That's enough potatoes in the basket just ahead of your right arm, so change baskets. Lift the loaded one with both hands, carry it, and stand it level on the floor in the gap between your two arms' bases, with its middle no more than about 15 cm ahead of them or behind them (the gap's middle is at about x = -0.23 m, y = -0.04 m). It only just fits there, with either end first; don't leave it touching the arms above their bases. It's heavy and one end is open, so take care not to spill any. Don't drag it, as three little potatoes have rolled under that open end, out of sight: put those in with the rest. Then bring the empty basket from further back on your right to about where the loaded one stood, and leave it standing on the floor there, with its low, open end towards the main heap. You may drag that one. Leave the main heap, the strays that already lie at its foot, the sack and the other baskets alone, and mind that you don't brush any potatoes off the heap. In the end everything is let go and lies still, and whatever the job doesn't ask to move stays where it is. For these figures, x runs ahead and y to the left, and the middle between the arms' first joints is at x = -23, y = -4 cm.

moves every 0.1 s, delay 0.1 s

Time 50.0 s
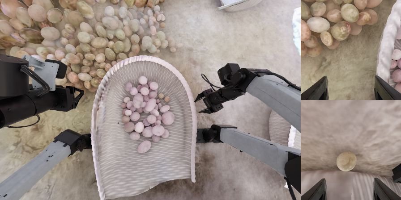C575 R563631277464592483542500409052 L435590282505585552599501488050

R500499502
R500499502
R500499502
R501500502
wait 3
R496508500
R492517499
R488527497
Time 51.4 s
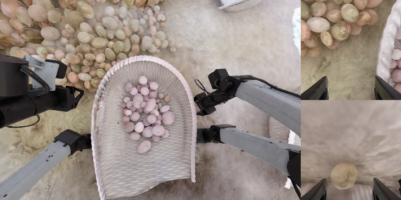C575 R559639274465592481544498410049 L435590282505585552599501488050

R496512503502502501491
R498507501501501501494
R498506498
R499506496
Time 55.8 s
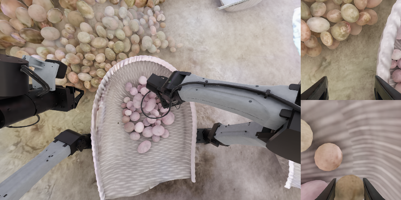C575 R532635284523597510592476530028 L435590282505585552599501488050

R500502510504498499515
R502501509504498498515
R503501508503499498510
R503501507503499498500
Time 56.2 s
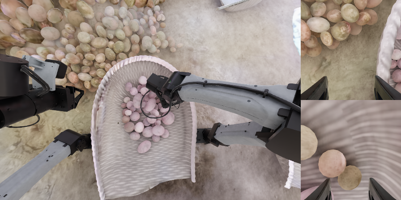C575 R531635285521597511592476530042 L435590282505585552599501488050

R503501505502499498500
R503501504
R502501504
R502501504
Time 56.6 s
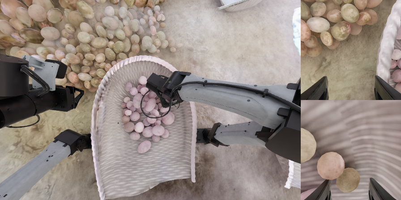C575 R531635286521597512592476531042 L435590282505585552599501488050

R502501503
R502501503
R502501503
R502501503
R502501503
R502501503
R502501503
R502501503
R502501503
R502501503
R502501503
R500490501
R497480499501500500500
R495461494500497503500
R491444488498495508500
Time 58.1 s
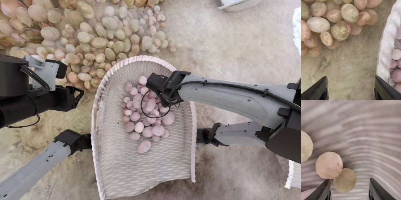C575 R532634287523596514591473531042 L435590282505585552599501488050

R494430479494492514500
R500423472490489518500
R512433469487489518500
R522445469485490516500
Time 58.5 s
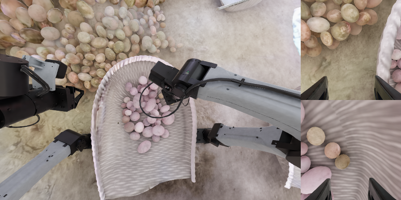C575 R531616287512598518592482536042 L435590282505585552599501488050

R537460471484493514523
R545467474484496515523
R558475477487500515512
R567483476488502514500
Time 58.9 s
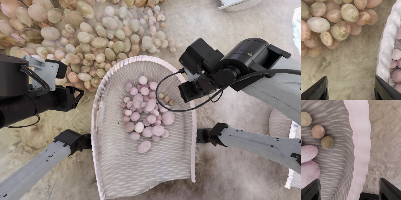C575 R546604286502599511594494534065 L435590282505585552599501488050

R569492473490504512500
R565495473492504511500
R557497472495503511500
R553497473499503510500
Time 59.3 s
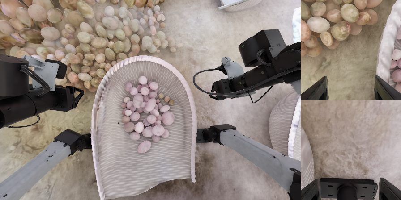C575 R576602283501600504599499514065 L435590282505585552599501488050

R549496472503502509500
R547495474506502508500
R548495473509502507500
R550495474511503506500
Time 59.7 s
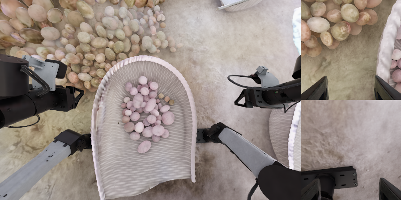C575 R601603273500600501600500494065 L435590282505585552599501488050

R555493475515502505500
R560490478519501501500
R565487478524498496500
R566487478527497492500
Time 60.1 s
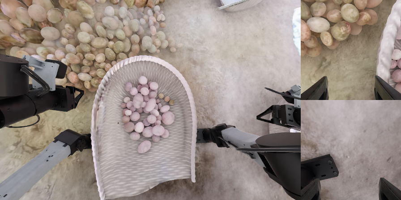C575 R622604257495600503597506475065 L435590282505585552599501488050

R564488479531494490500
R562489481533493487500
R554490490532492486500
R547490498530491484500
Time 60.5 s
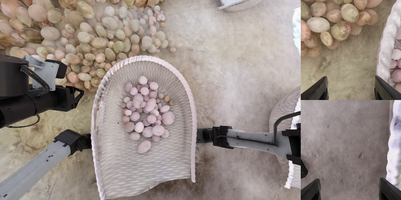C575 R641607240498598522595508470065 L435590282505585552599501488050

R535491512525492485500
R526492520521493487500
R517487524517494489500
R511485523515496491500
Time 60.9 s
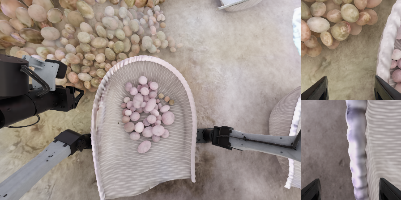C575 R651610236504594535597506475065 L435590282505585552599501488050

R507483523513497493500
R505483522512498494500
R504483521512498495500
R503484521512498495500
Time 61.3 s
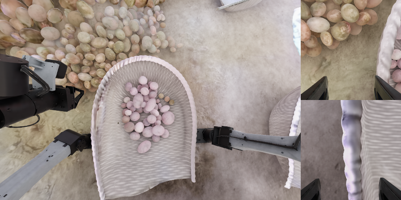C575 R652610237506593537597504477065 L435590282505585552599501488050

R503484519511499496500
R502486516509500497500
R501487513507500497500
R500490510505500498500
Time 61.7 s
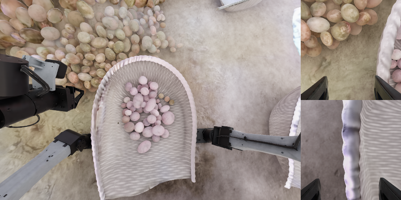C575 R653609239507590543597503477065 L435590282505585552599501488050

R499493507503500499500
R500496503
R500499501
hold
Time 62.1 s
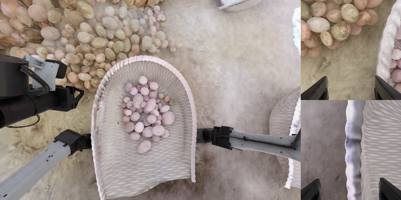C575 R653606242509588547598502478065 L435590282505585552599501488050

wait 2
R503512505
R505522511
R507535517
R508544518
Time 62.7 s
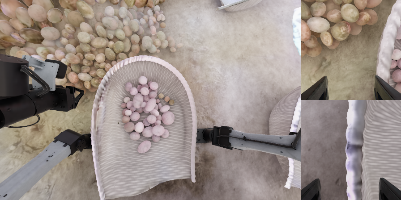C575 R653609244507588547598503479065 L435590282505585552599501488050

R511540514499502498480
R512535510499503497480
R512524504499503497460
R509517501499502498460
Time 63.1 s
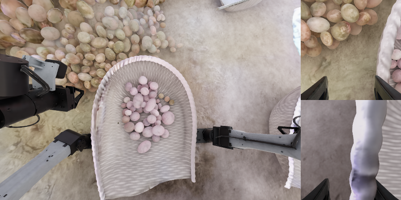C575 R654618250508588547598502479039 L435590282505585552599501488050

R502513500500501501469
R496514501501501504481
R496514501501501504481
R496514501501501504481
R496514501501501504490
R496513501501501504490
R496514501501501504490
R496514501501501504490
R496514501501501504490
R496514501501501504490
R496513501501501504490
R496514501501501504490
R496514501501501504490
R496514501501501504490
R496513501501501504490
R496514501501501504490
R496514501501501504490
R496502504501501504490
R495492506501502504490
R494487512501503504490
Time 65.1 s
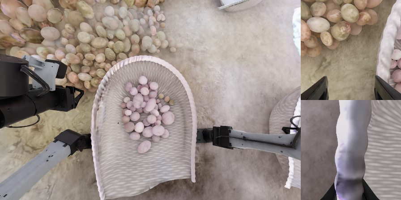C575 R657619250512588546598498479021 L435590282505585552599501488050

R493482517501503504490
R489482525501505505490
R487481532502505504490
R484483541502506503490
